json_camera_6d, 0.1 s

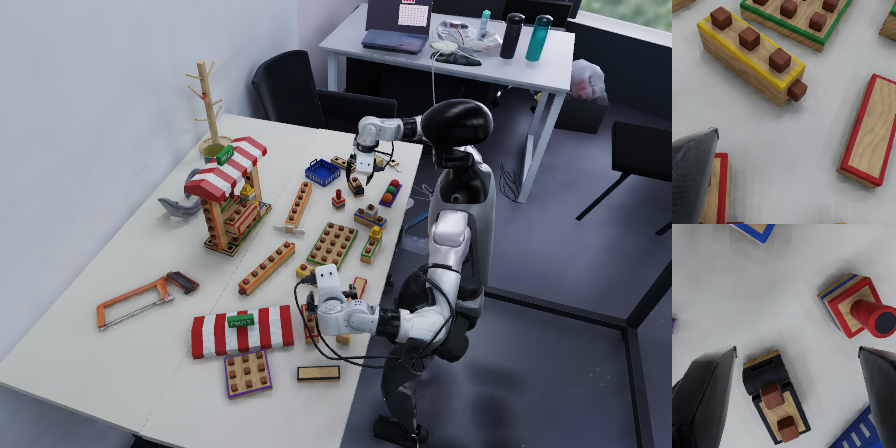R 66 -128 1391, -16 81 56, -99 -15 -8, 50. L -9 155 1098, -3 -21 98, 99 -17 0, 82. Camera 972, 0 -72 -70
{"right": {"position": [0.066, -0.128, 1.391], "rotation": [-0.020, 0.564, -0.826, -0.986, -0.146, -0.075], "gripper": 0.050}, "left": {"position": [-0.009, 0.155, 1.098], "rotation": [-0.165, -0.963, -0.213, 0.986, -0.169, -0.001], "gripper": 0.082}}

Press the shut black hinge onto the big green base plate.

{"right": {"position": [0.064, -0.137, 1.431], "rotation": [0.188, 0.765, -0.616, -0.976, 0.077, -0.203], "gripper": 0.050}, "left": {"position": [-0.009, 0.155, 1.098], "rotation": [-0.165, -0.963, -0.213, 0.986, -0.169, -0.001], "gripper": 0.082}}
